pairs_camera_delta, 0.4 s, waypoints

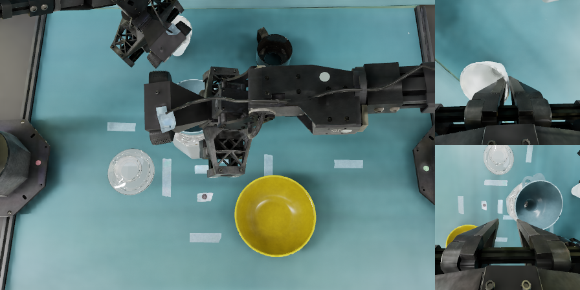R -15 -15 608, -31 20 93, -5 -98 20, 29. L -113 -206 804, 28 23 93, -68 73 3, 1. Camera 779, -4 -28 -96

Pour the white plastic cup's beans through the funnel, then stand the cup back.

R: position x=-8 y=-13 z=-7 rotation rx=-1.1 ry=-0.7 rz=+3.6 grip=+1 | L: position x=-2 y=+3 z=+13 rotation rx=+0.2 ry=-0.3 rz=+0.5 grip=-1
